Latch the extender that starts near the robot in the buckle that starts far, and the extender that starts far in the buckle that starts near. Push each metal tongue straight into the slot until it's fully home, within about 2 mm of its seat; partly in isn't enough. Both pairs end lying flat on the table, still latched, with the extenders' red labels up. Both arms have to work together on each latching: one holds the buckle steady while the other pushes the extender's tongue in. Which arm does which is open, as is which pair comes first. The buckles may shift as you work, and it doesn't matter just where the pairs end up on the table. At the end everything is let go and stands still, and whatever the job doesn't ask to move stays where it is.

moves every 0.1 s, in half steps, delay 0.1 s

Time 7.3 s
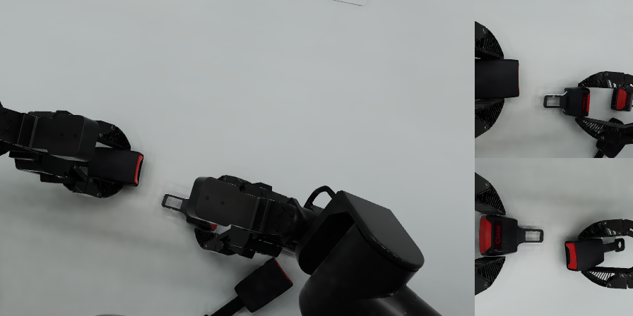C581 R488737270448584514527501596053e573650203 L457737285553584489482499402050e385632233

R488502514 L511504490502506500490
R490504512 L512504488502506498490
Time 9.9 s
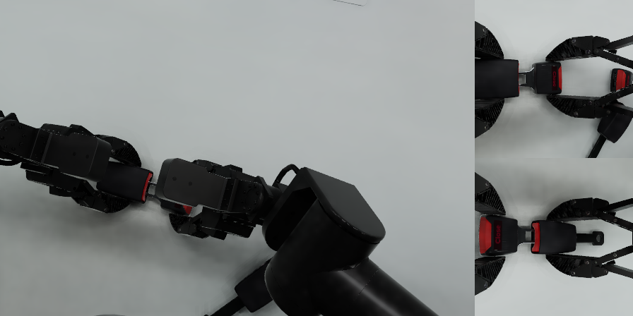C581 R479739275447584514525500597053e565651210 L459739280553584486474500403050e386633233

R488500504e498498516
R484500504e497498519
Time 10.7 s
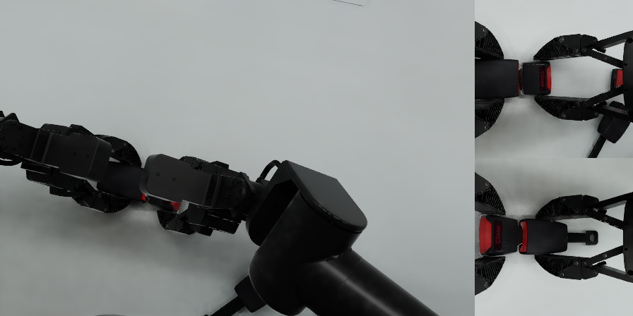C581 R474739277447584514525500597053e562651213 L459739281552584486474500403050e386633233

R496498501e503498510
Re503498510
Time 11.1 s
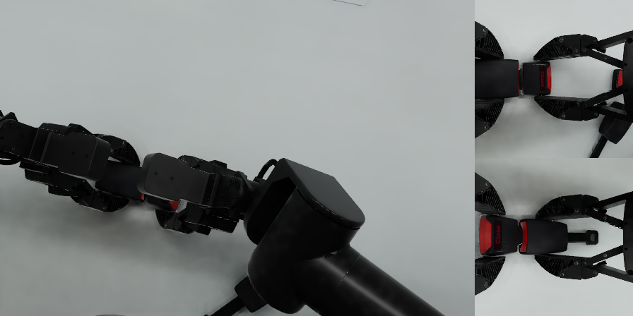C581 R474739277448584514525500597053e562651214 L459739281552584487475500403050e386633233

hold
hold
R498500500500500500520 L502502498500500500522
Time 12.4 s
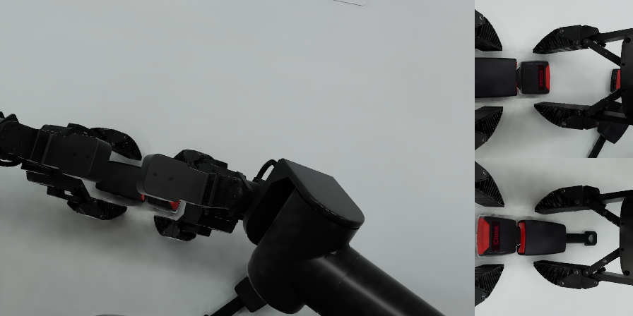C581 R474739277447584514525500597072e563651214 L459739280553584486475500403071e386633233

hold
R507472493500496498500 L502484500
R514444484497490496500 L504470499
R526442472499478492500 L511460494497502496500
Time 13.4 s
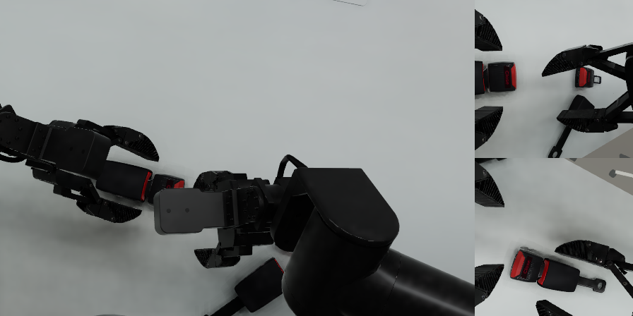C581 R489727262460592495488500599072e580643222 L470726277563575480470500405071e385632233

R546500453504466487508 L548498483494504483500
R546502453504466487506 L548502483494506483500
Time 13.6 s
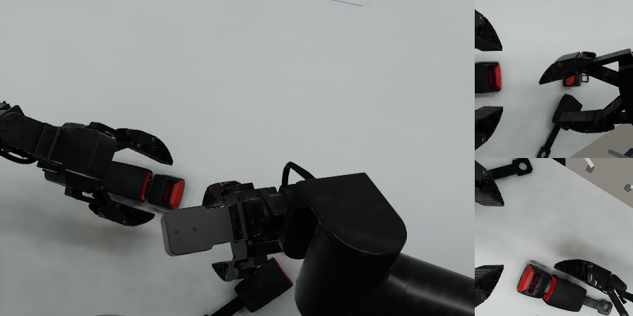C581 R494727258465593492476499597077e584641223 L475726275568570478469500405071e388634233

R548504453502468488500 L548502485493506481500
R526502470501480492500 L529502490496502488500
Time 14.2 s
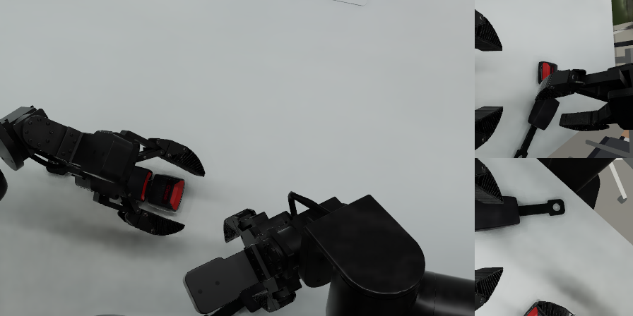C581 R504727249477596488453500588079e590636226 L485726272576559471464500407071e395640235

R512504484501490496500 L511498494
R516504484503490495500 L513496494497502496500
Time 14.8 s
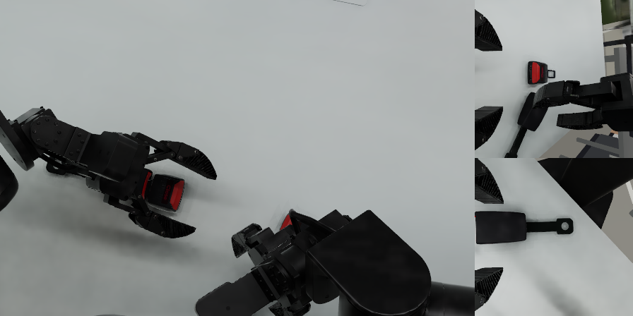C581 R508728245481597488446499584079e592634226 L488725271578555470464500407071e398642235

R510504484502492498500 L511496494
R508504489502494498500 L510498497497502496500
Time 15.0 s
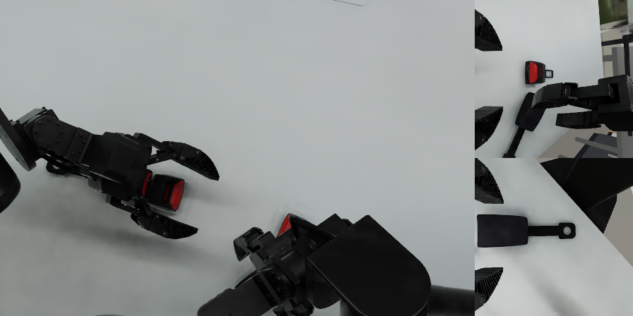C581 R509729244482598488443499582079e593634226 L489724271578554469463501407071e398642235

R505502493 L506498497
R501500496
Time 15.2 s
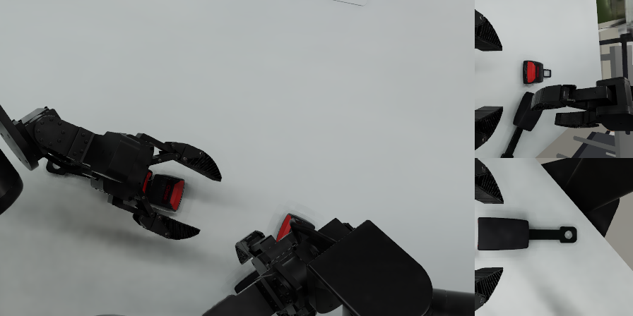C581 R510729244483598489442500582079e593634226 L490724271579553468462500407071e399642236

hold
hold
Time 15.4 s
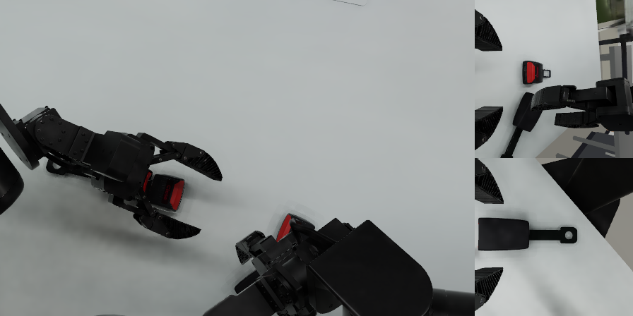C581 R510729243483598488442500582079e593634226 L490724270579553468462500407071e399642236

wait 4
R500518500
R500534500
R499536496
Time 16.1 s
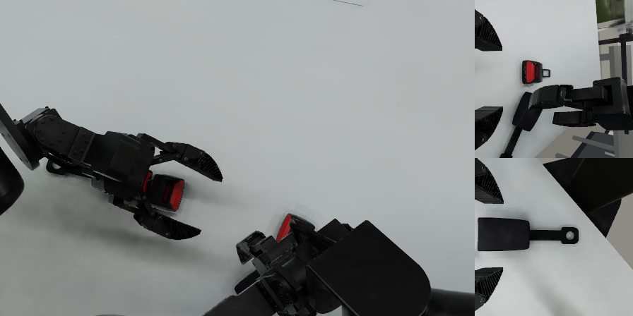C581 R510732244483598489442500582079e592634226 L490724270579553468462500407071e399642236

R499528496
R497520496
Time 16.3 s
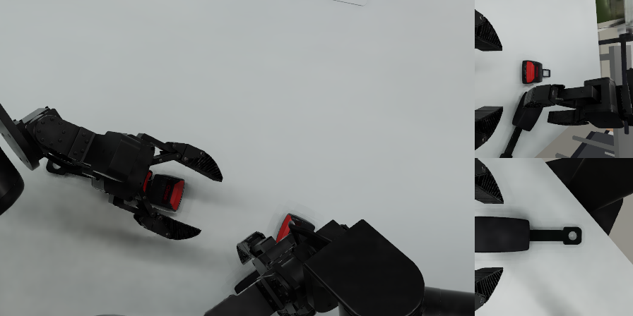C581 R510735244484598489442500582079e592635225 L490724270579553468462500407071e399642236

R497516496498500500487
R497516496498500502487
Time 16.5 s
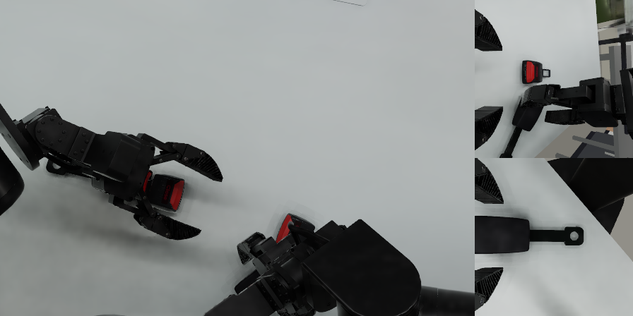C581 R510737243484598488442500582077e591635225 L490724270579553468462500407071e399642236

R498516498500502502490
R498514500
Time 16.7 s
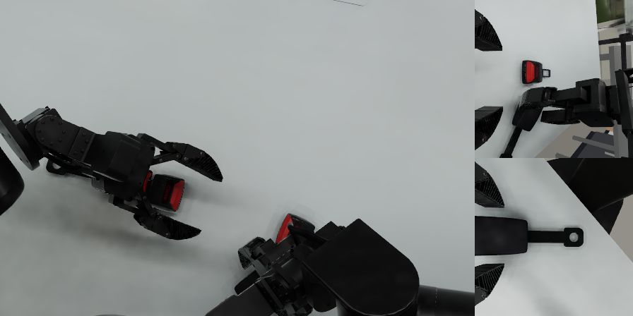C581 R510738243483598488442500582068e591636225 L490724270579553468462500407071e399642236

R496514501
R496510503
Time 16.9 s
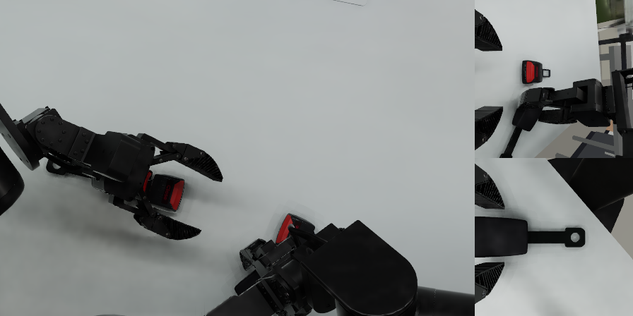C581 R510740243483598488443500582067e590636225 L490724270579553468462500407071e399642236

R498504500500500500460
R496502503500500500460
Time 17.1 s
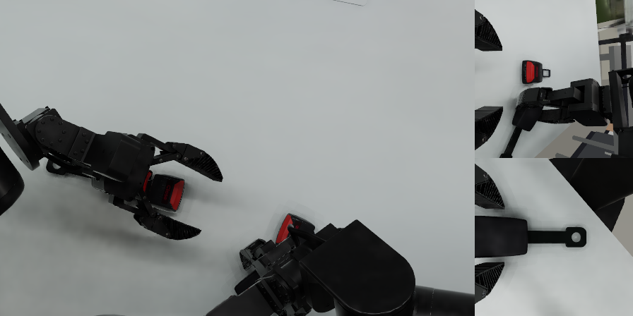C581 R510740243483598488443500582058e590637225 L490724270579553468462500407071e399642236

R496502501500500500460
R498502500500500500460
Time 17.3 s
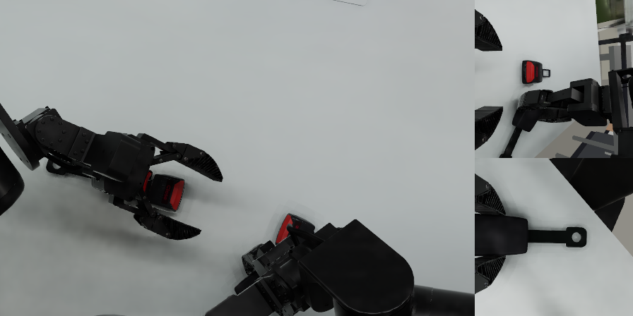C581 R510740243483598488443500582050e590637225 L490724270579553468462500407071e399642236

R498502500500500500460
R500502500500500500460
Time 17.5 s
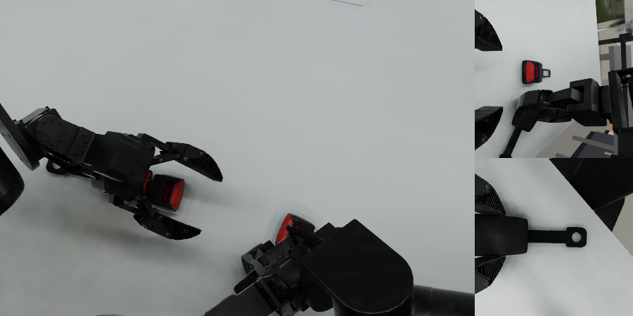C581 R510740243483598488443500582050e590637225 L490724270579553468462500407071e399642236

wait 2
R508476501500490500490 L506502499
R516450502500478500490 L512502496
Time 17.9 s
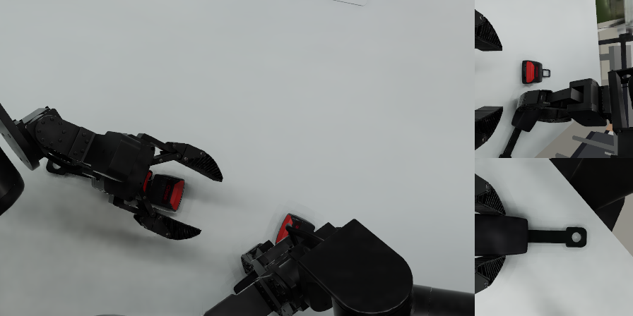C581 R510739242484598487440501580050e591635226 L491724270579553468462500407071e399642236

R521448509500468502490 L516502496
R526462512502462502490 L518502497
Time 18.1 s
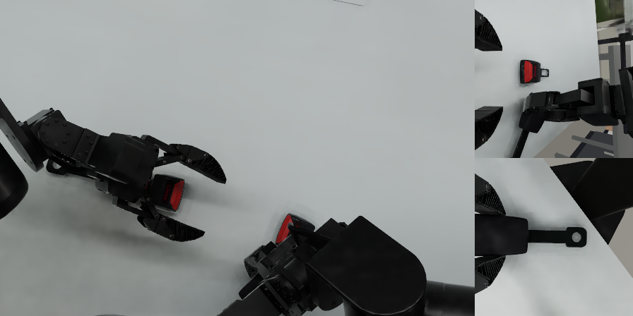C581 R512733243485598485431500573050e594632228 L492724270579553468462500407071e400643236

R532476512502460500490 L518502497502500502500
R532482510502460500490 L518502497
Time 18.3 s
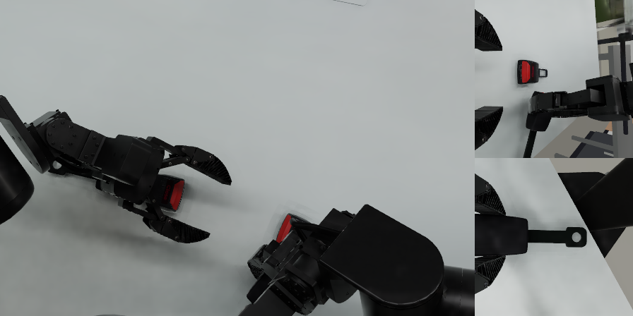C581 R515731243487598483421500562050e596629231 L494725269578553468462500407071e401643235

R534486511502462500490 L518502495
R536490511500462498490 L518504495
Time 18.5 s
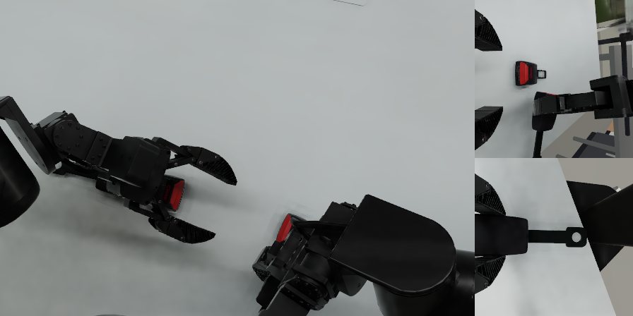C581 R518729243489598482413499549050e597625233 L496725269578553468462500407071e401644235

R534494513500462498490 L518502495
R532494514502460500490 L518502497
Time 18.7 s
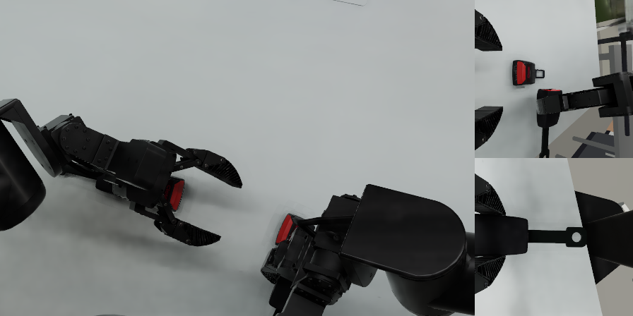C581 R522729244492598480407500537050e598623236 L498725268578554468462500407071e402644235

R530496512502460500490 L518502497500502502500
R528496510502462500490 L516502498
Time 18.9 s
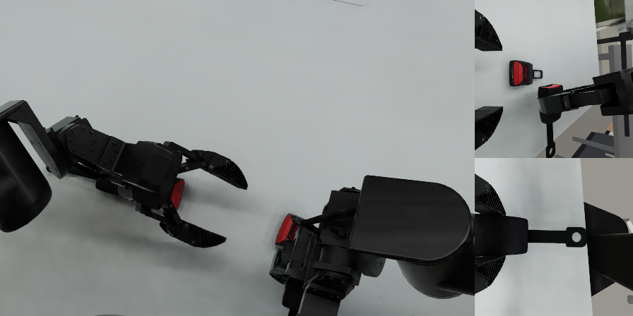C581 R525728245495598479403500522050e598620239 L499725268578554468462500408071e403645235

R528498510502462500490 L518500497
R527498508500460500490 L518502495
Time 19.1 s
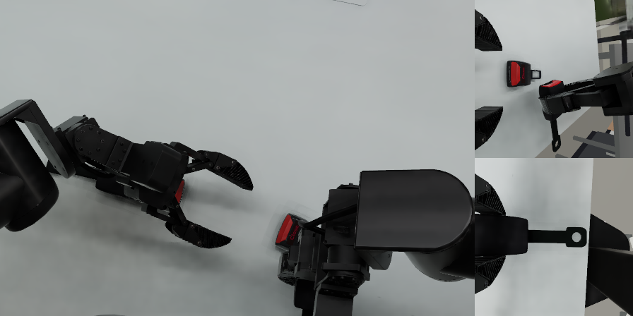C581 R528728245498598479400500508050e597618241 L501725267577554467461500408071e404645235

R530498510500460500490 L518502497
R530498512502462500490 L516502498
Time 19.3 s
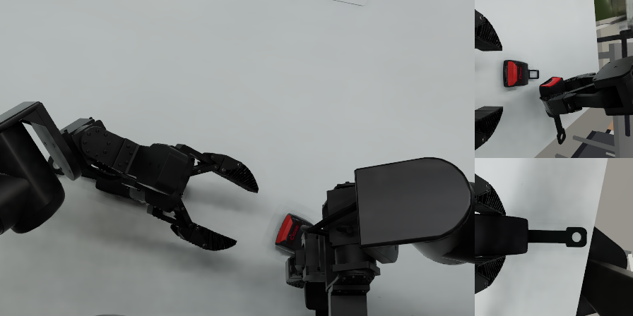C581 R531728246501598479400500493050e597616244 L503725267577554467461500408071e405646235

R530500510502462500490 L516502498
R527500508500460500490 L518502497502500502500
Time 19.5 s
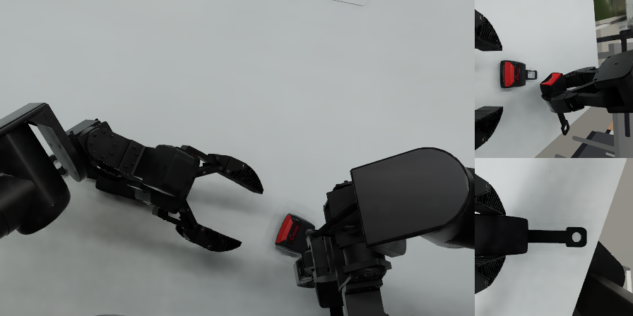C581 R534728246504598480402500479050e596615247 L505726266577554467461500408071e406646235

R527500508500460500490 L518502497
R528500510500462500490 L520500497
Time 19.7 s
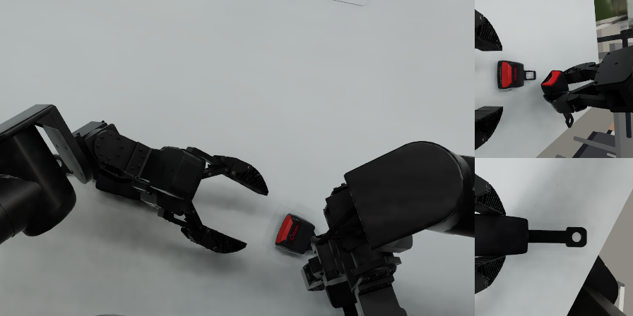C581 R537728247507598481406500465050e594613249 L507726266577555468461500408071e406646235

R529502508500462498490 L518502497
R529502508500460498490 L518500497
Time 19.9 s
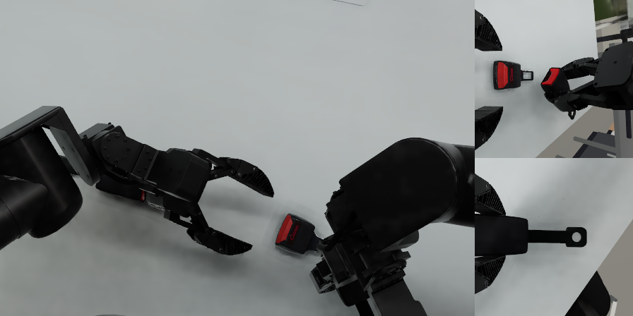C581 R540729248510598482412500452050e593612252 L509726265577555467461500408071e407647235

R527504506500460500490e490496512 L516500498500502502509
R529506506500462500490e491498509 L518500497500502502509
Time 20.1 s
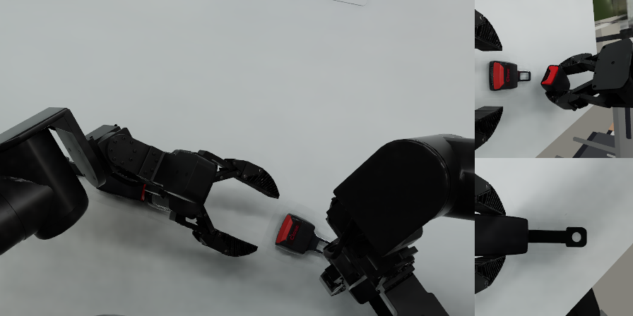C581 R543729249513598484421501439050e591611253 L510726265577555467461500408073e408647235

R525510505500462500490 L518500499502500500506
R525512505500460500490 L516502498
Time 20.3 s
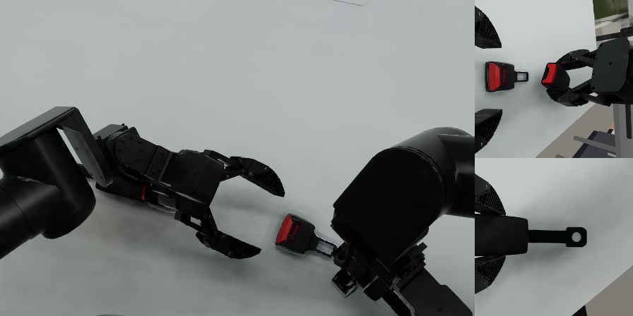C581 R546731249515598486430501429050e590611254 L512726264577555467460500408079e409648235

R527518504498460500490 L514504498
R525520503498464500490 L512504498500500502500
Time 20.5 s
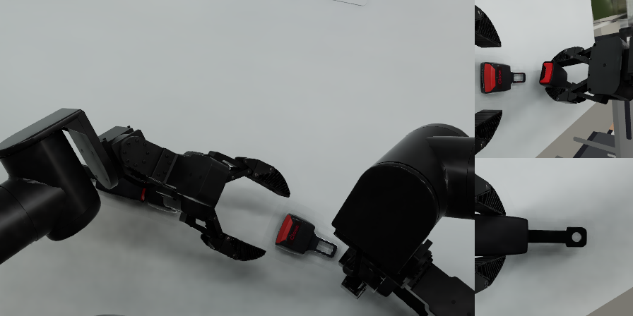C581 R549733250516598488442500419050e589611255 L514726264577555467460500408079e410648235

R516514502500478498490 L506504499
R510512499500488498490 L504502501
